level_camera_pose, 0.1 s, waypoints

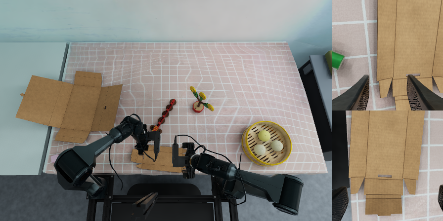R 80 930 105, -26 95 19, 0 -19 98, 99. L -101 956 177, 14 98 -17, -8 -16 -98, 41. Camera 1016, 0 94 35, 100 0 0
R520732276474595519500481598099 L475739294514598483492484402041

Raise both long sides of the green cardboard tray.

R520732276474595518499481598099 L475748293514597482491483402040
